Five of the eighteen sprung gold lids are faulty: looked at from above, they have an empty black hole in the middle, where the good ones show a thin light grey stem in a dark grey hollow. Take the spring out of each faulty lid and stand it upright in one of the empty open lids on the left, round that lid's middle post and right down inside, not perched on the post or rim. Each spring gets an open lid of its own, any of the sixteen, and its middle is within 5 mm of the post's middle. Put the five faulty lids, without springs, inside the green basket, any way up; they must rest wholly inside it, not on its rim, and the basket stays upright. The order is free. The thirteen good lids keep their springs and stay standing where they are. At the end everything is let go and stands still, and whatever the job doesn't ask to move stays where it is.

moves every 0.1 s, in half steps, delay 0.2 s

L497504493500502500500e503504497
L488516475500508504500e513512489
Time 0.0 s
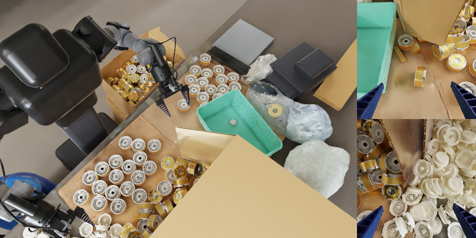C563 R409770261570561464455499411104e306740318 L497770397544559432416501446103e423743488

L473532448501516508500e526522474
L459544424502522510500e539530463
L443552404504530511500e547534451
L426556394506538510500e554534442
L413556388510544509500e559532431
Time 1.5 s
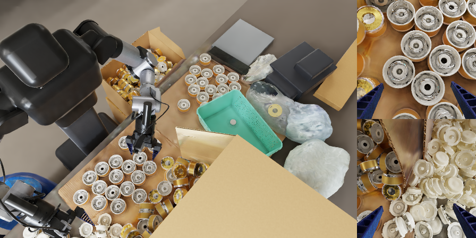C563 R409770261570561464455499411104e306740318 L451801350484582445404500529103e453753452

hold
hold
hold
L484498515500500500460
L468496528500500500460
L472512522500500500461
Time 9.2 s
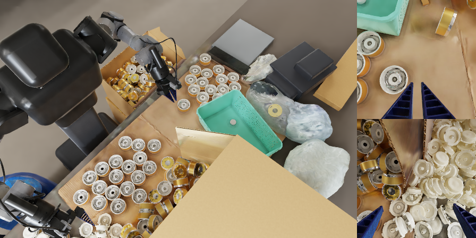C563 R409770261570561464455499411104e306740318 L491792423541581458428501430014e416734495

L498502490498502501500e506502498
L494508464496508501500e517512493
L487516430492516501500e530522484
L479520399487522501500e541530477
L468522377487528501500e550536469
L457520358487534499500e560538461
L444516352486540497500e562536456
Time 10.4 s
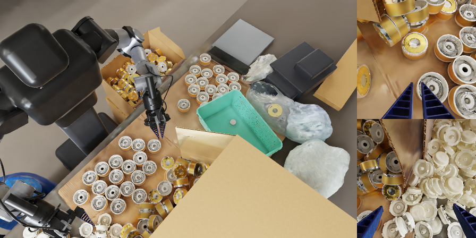C563 R409770261570561464455499411104e306740318 L470798368514569429403495476014e438746479

L440510440496530491500e541504462
L454510460498522494500e530502473
L474508478500514496500e519500482
L490504491501506497500e508500493
hold
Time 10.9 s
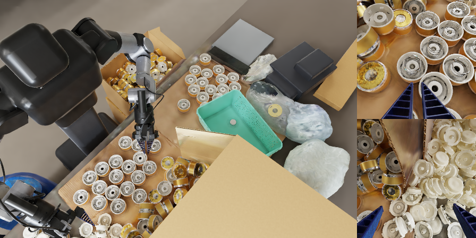C563 R409770261570561464455499411104e306740318 L455801354501567426400500499014e448748471

hold
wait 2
L501532502
L501560502
L500558504
L499544503
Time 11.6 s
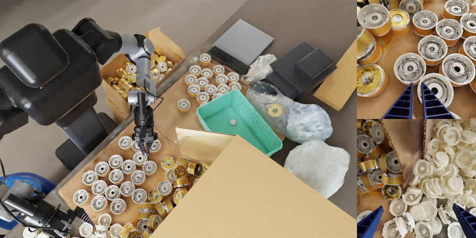C563 R409770261570561464455499411104e306740318 L456806354500567426400501500014e448749470

L500538500
L498530501
L500520500
L499508498500500500486
L500502500500500500486
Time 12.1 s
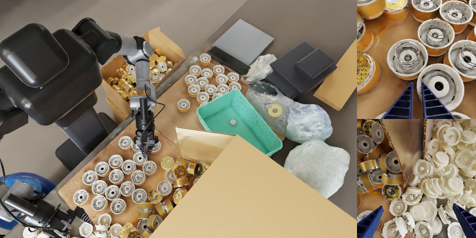C563 R409770261570561464455499411104e306740318 L456815354500567426400501500014e446750469

hold
hold
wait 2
L500484500
L500468500
L501428497
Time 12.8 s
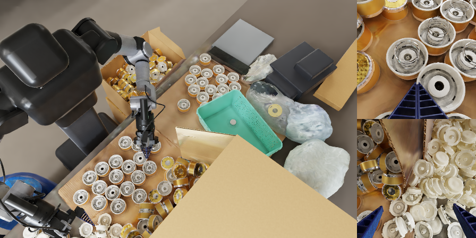C563 R409770261570561464455499411104e306740318 L455814354500568426400501500002e446750469

L499398498
L533404508497494499498
L568428520497490499498
L587444530499486498498
L585444531499486498498
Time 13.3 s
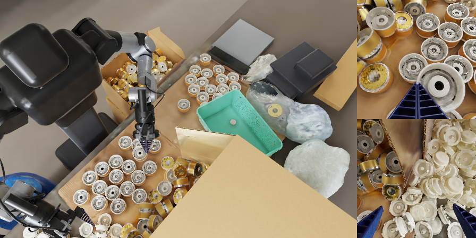C563 R409770261570561464455499411104e306740318 L462795357503567426400500496002e451744472

L583444531499486498498
L583444531499486498498
L583444530500486500498
L585444531500486500498
L587444530499486498498
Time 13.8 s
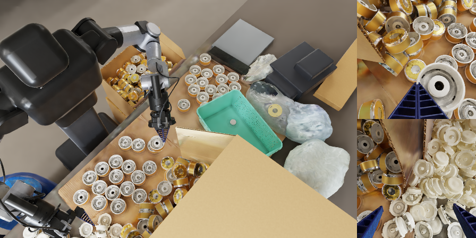C563 R409770261570561464455499411104e306740318 L483781365512567427401500484002e459732479

L586444533499486498498
L551468521500492500498
L519490505
hold
hold
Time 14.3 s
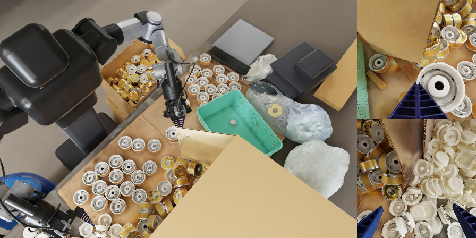C563 R409770261570561464455499411104e306740318 L498771370518567428403500476002e463722481

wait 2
L513500501499496498498e499502498
L547504505499486498498e503508492
L592506511499472498498e508516482
L632510519499460496498e512522471
L657514528499450496498e515526462
